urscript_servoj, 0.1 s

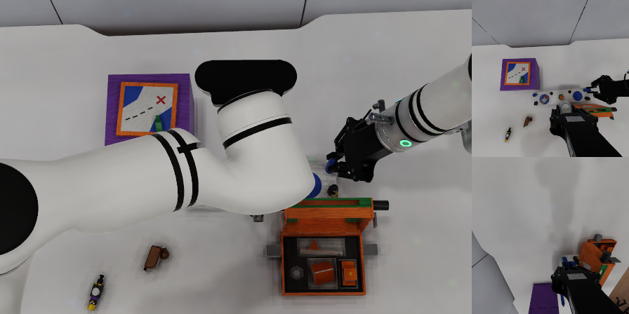R joints 67 104 -113 -21 83 67 98, 423 -84 77, 1 42 -91, -100 3 1, 13. L joints -89 -92 -23 -68 -84 63 111, 383 37 143, 17 -2 -99, -10 -100 1, 37. Camera 162 78 931, 31 -2 -95, -8 -100 0
servoj([1.1712, 1.8225, -1.9752, -0.3752, 1.4546, 1.1712, 1.7159]) # right
rq_move(202) # right
servoj([-1.5517, -1.6028, -0.3986, -1.1863, -1.4731, 1.0972, 1.9428]) # left
rq_move(101) # left

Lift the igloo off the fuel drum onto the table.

rq_move(255) # right
servoj([-1.5024, -1.5684, -0.3615, -1.3070, -1.4124, 1.0500, 1.9159]) # left
rq_move(255) # left
